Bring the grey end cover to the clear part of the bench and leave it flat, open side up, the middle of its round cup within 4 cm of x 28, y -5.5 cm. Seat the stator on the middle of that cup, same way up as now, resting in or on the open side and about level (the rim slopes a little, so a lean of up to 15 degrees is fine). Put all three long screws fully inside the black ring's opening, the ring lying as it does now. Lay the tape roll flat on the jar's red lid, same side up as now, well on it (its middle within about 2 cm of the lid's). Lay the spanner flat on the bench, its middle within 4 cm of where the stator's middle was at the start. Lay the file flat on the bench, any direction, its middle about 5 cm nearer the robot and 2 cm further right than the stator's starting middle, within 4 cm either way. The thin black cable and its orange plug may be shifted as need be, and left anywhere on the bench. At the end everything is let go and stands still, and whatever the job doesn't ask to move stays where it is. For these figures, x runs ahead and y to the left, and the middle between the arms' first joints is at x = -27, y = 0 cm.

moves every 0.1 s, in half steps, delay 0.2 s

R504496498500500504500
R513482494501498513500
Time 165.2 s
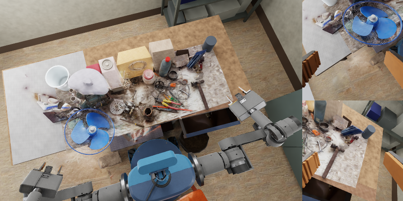C576 R608733319478562576575462553068 L379734226487583554592530475068

R524468485503496525500
R535456475506492537500
R543448465509486549500
R550444455513480558500
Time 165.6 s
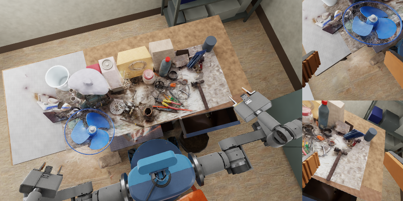C576 R612729317468557576579471555068 L379734226487583554592530475068

R557444446519472566500
R563450436528464571500
R566458428537458573500
R568472427545452574500
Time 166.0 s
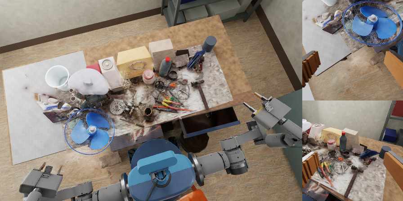C576 R623718306435527571574499568068 L379734226487583554592530475068

R571488428554448575500
R568508436560448574500
R562526448565448571500
R552540465566450569500
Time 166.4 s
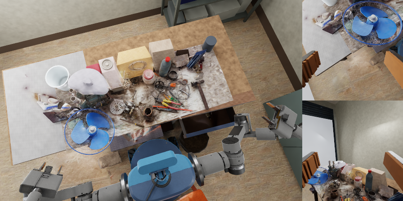C576 R638714290416463539541502591068 L379734226487583554592530475068

R538548483565456567500
R525552497561460562500
R511550510553464555500
R501542517546468547500
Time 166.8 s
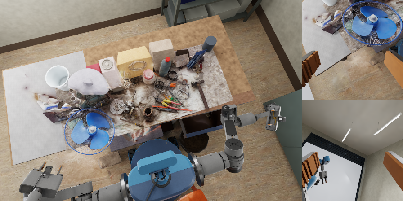C576 R647723283443420481514468594068 L379734226487583554592530475068

R495532522535474539500
R493522519524482529500
R496512511515488518500
R501502506505496506500
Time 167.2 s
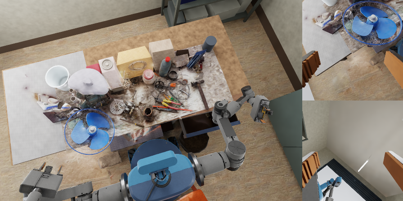C576 R647732287478418447510444582068 L379734226487583554592530475068

R503498503
hold
hold
hold
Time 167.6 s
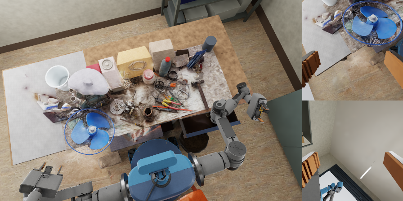C576 R646733288484420443510441580068 L379734226487583554592530475068

R506502504502496504500
R514510507507488510500
R528522514514478520500
R538534527521466532500
R541548543527456540500
R538562564530450546500
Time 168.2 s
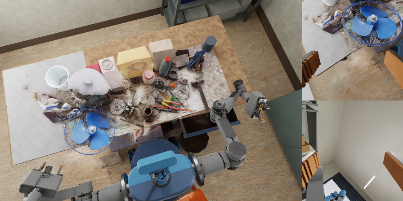C576 R650737290501424435508436576068 L379734226487583554592530475068

R526576587534442551500
R504584610538436555500
R473588633540432559500
R437584652540430559500
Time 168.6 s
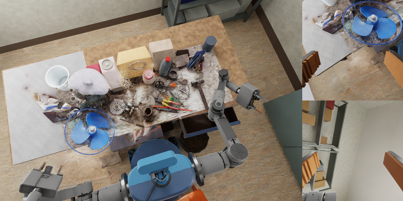C576 R657754309560456433506419558069 L379734226487583554592530475068

R395572660540428559500
R355556656538428560500
R321536643535428557500
R297516618530432552500
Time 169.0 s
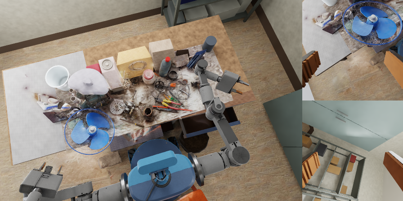C576 R635770342596509472519410538069 L379734226487583554592530475068

R285502587526436548500
R286490555520440544500
R301482526515446537500
R332482503511456528500
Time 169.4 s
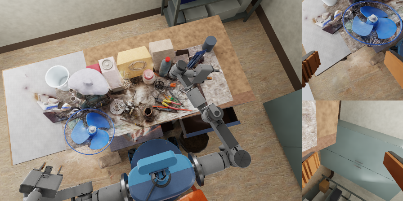C576 R595773361589542519534412533069 L379734226487583554592530475068

R362482490507462521500
R399486486505472515500
R443492491501486508500
R481496497
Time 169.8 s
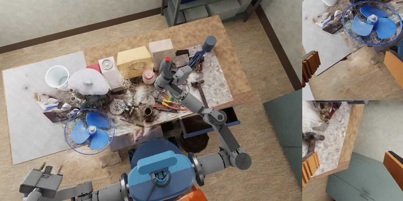C576 R559769361567556549540417539069 L379734226487583554592530475068

hold
hold
hold
hold
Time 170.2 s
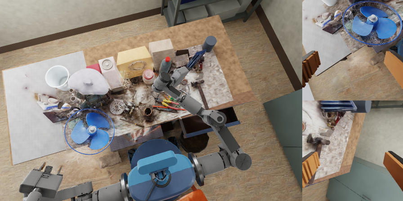C576 R556768361565557550540418540069 L379734226487583554592530475068

R494510505502496504500
R475538518499488512500
R454574530494480520500
R434604528493474532500
R417622516488470541500
R406630496484470547500
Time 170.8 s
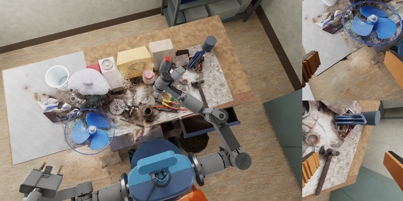C576 R546783366547567557547426548069 L379734226487583554592530475068

R400626473480476553500
R404612453478480554500
R412588441479486551500
R428566438479492545500
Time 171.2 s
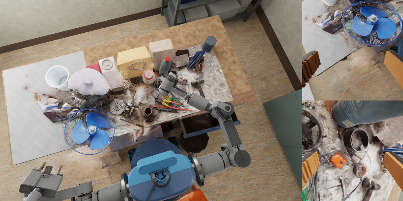C576 R526807363511584554557451565069 L379734226487583554592530475068

R447544447482494532500
R472522467489498518500
R492508486497500508500
hold
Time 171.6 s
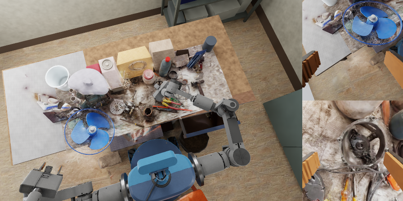C576 R512819351482589541563478574069 L379734226487583554592530475068

hold
hold
hold
R499510503500498500460
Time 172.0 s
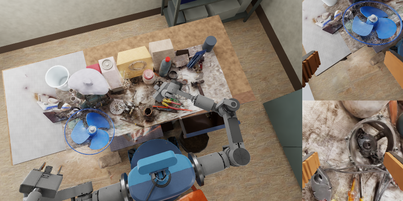C576 R511820349480589540564481575069 L379734226487583554592530475068

R498522505500496500460
R497528508499496498479
R499528507499496498492
R497522503
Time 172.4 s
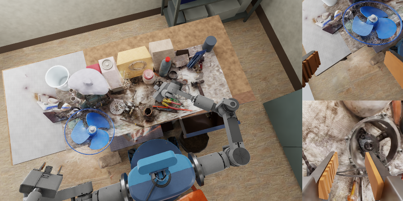C576 R511823350479589540562481576025 L379734226487583554592530475068

R496522506
R495524509
R495520509
R494516507
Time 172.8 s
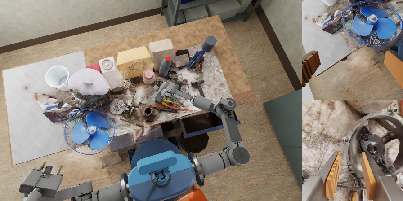C576 R510829352479590539561481577021 L379734226487583554592530475068

R495514504
R498506501500500500480
R500500500500500500480
R500500500500500500494
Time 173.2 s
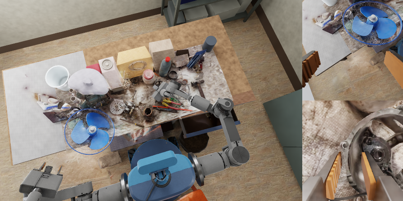C576 R510832353479589539561481577014 L379734226487583554592530475068

R500500500500500500495
R500500500500500500495
R504494498
R505488498
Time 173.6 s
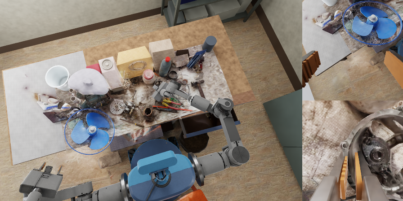C576 R510832353479589540561480577007 L379734226487583554592530475068

R494490492500490500495
R483492486500480500495
R483494488498484501495
R487492486500484500495
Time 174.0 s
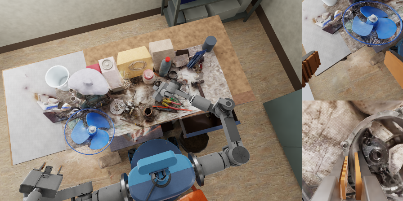C576 R509830352477590538557480580006 L379734226487583554592530475068

R485490481501480502495
R489492485501484502495
R487486486500482500495
R482480480500474500495
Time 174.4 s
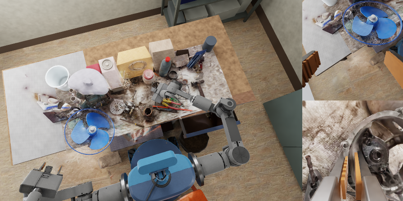C576 R505828348471589534544481588006 L379734226487583554592530475068

R479474479500474500495
R480470480500474500495
R475468483500484500495
R467468486
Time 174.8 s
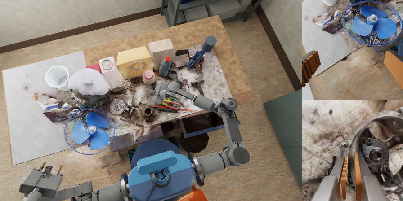C576 R501824344465589529527480594006 L379734226487583554592530475068

R479482492
R495496498
hold
hold
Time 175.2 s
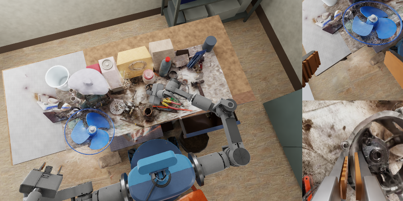C576 R496819341464589527523481595006 L379734226487583554592530475068

R489500494500496500495
R477502488500492500495
R475502487500492500495
R475502487
R474502486500494500495
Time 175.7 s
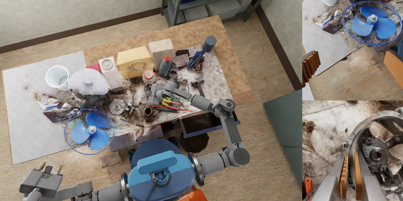C576 R494819340463589526519480596006 L379734226487583554592530475068

R474502486500492500495
R475502487498494501495
R481502491
R488512492
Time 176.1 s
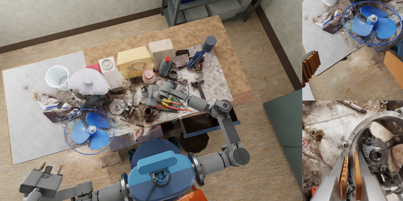C576 R488820338462590524515481597006 L379734226487583554592530475068

R490522493502498499495
R490526493
R490526493500498500495
R490526493
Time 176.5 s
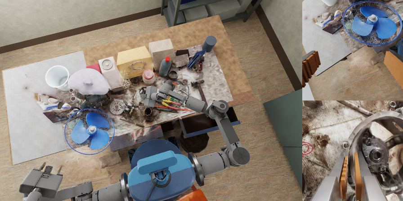C576 R486824336462590523514481597006 L379734226487583554592530475068

R490526493500498500495
R496516495
R499510498
R498512501
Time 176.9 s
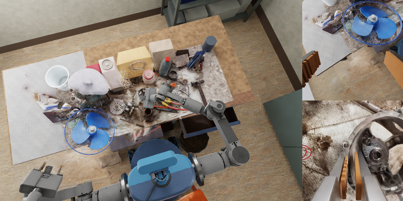C576 R484828335462590522513481597006 L379734226487583554592530475068

R500514500
R499514498
R500508500500500500515
R500500500500500500515
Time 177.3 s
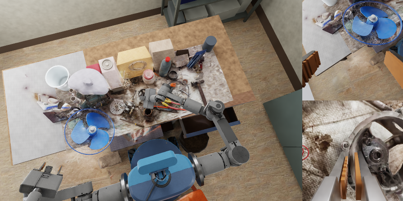C576 R484831335462590523513481597006 L379734226487583554592530475068

R500500500500500500506
hold
hold
hold
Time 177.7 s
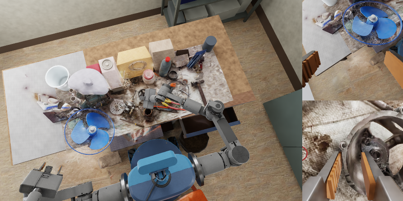C576 R484831335461589523513481597020 L379734226487583554592530475068

R500472500
R500444500
R515432476494504501518
R535432451487508499518
R525460473493504499500
R506490499
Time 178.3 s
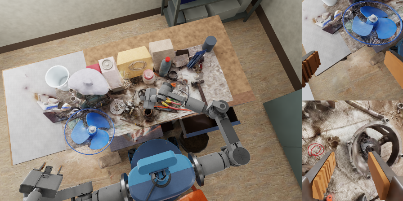C576 R486820330462590520515484598036 L379734226487583554592530475068

hold
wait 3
R510500484496504500500
R535502451485512500500
R553504428476518500500
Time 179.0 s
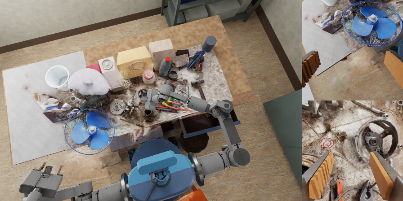C576 R489817328463591518517487598038 L379734226487583554592530475068

R544502443482514499500
R521500479494504501500
R505500498
hold
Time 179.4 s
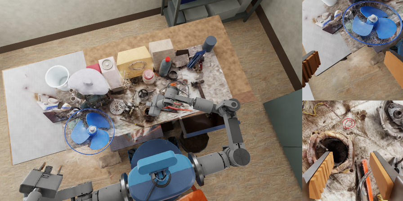C576 R497817316464593510526499597038 L379734226487583554592530475068

hold
hold
R493510499
R488520499
R487524495
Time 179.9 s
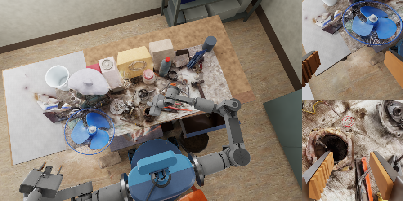C576 R497818316464593510526500596038 L379734226487583554592530475068

R492514497
R495516498
R496524502
R496522500
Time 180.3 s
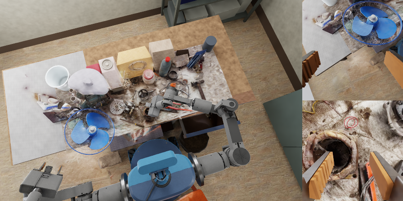C576 R495822315464593510526500597038 L379734226487583554592530475068

R496522500
R496526502
R496528502
R496518500
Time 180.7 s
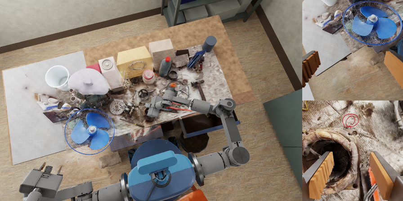C576 R494827316464593510526500596038 L379734226487583554592530475068

R497506499500502500462
R500502500500502500462
R500500500500500500484
R500500500500500500484
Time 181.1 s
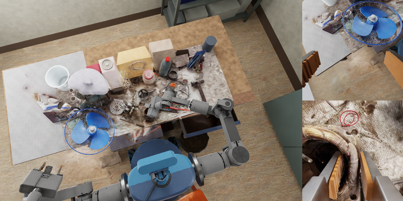C576 R494830316464593510527500596018 L379734226487583554592530475068

R500500500500500500484
R500480500
R500460500
R491448539502510505490
R485444577502520510490
R482442587503522512490
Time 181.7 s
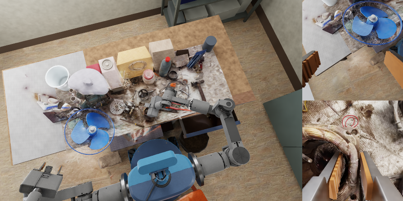C576 R493824317464593511528500596017 L379734226487583554592530475068

R480440586505522511490
R488466547502512505490
R495492509
hold
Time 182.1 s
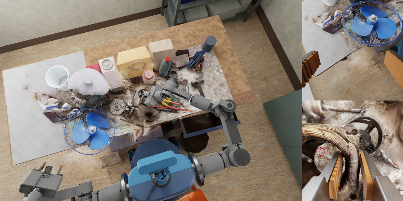C576 R490812336459589520543499590017 L379734226487583554592530475068

hold
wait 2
R498500505
R495502518
R491502533
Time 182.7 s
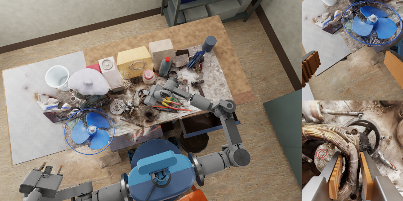C576 R490813335459589520543500590017 L379734226487583554592530475068

R489502543
R488504545501502502490
R489504544
R493504538501502502490
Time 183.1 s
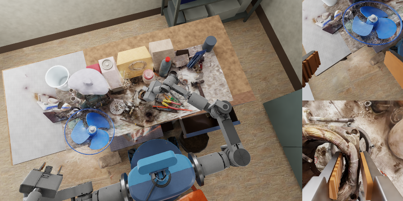C576 R488813345459589520543499590017 L379734226487583554592530475068

R495502528
R497500517
R498500505
hold
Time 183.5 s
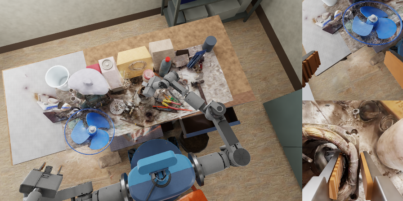C576 R487814351459589521544499590017 L379734226487583554592530475068

hold
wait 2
R500512500
R500524500
R500528500
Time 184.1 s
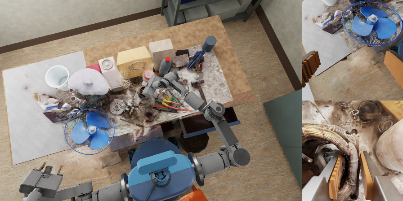C576 R487814351459589521544499590017 L379734226487583554592530475068

R500520500
R500514500
R500514500
R499514498
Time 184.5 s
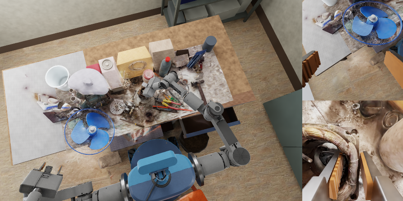C576 R487819351459589521544500590017 L379734226487583554592530475068

R500512500
R498506501500502500521
R498502501500502500521
R500502500500500500511
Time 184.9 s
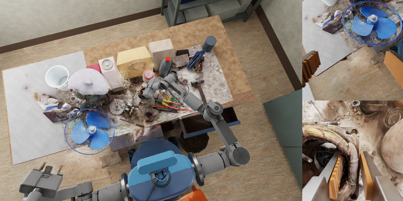C576 R487821351458588521545500590027 L379734226487583554592530475068

hold
hold
hold
R507458497
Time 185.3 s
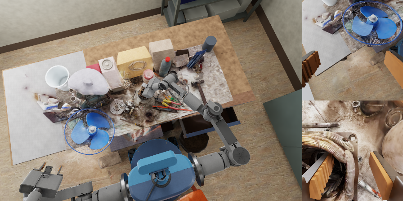C576 R486821351458588521545500589038 L379734226487583554592530475068

R514416492
R508422464498490495500
R500442432496480491500
R498448422497478488493
R498448424497480488493
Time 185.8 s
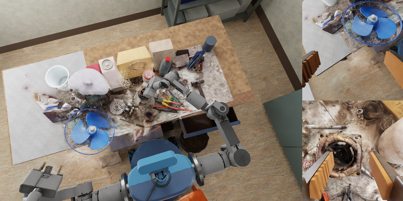C576 R488808345460590518540500592038 L379734226487583554592530475068

R498470457498490495500
R500492491
hold
hold
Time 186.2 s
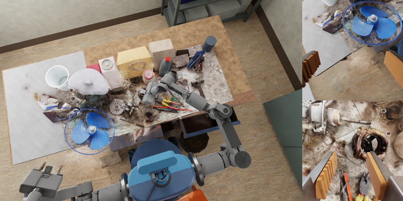C576 R487800332463592511529500596031 L379734226487583554592530475068

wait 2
R499506494501500497500
R497524475500500496500
R495542450499500494500
R494556428499500494500
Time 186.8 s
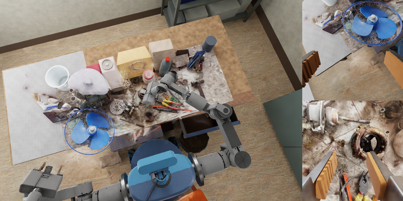C576 R487801331464593511530500595031 L379734226487583554592530475068

R493562413501498493500
R495562401
R496556394
R498546393501498502500
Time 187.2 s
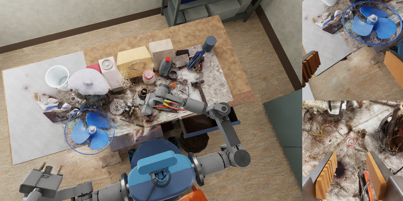C576 R486813314469594511530498595031 L379734226487583554592530475068

R498536398501496506500
R497526411501496506500
R498516433500498504500
R499506459500498504500
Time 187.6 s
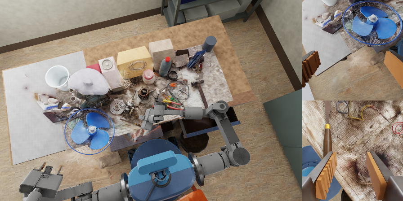C576 R485822292467594511529499596031 L379734226487583554592530475068

R500502485
hold
hold
hold
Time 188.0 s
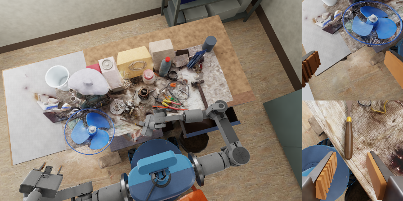C576 R485824284464593511528500596031 L379734226487583554592530475068

hold
R494510501
R487520499500502500500
R484522498500504500500
R484522498500504500500
R483522497498504501500
